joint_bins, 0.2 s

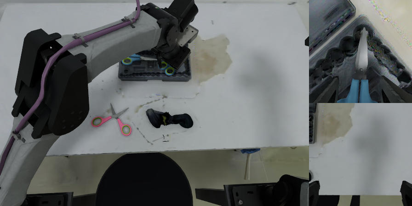R joints -12 75 90 -79 -5 -10, 276 -352 293, 44 0 -90, 0 -100 0, 90. L joints -43 146 128 -46 0 0, 432 -96 42, 31 -29 -91, -68 -73 0, 45. Camera 49 1 549, 40 -4 -91, -4 -100 3

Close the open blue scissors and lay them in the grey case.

128 128 128 128 128 128 255 128 114 120 122 128 128 130
